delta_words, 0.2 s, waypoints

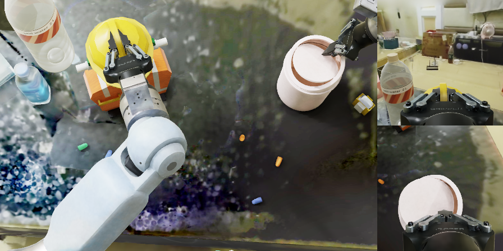R 314 1077 522, -36 93 13, 33 0 94, 0. L -145 918 488, -32 34 89, 94 0 34, 14. Camera 1231, 0 95 31, 100 0 0

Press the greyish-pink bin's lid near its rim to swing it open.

R left 8 down 8 near 8 tipnear 1 ccw 1 L right 0 tipaway 0 close 14
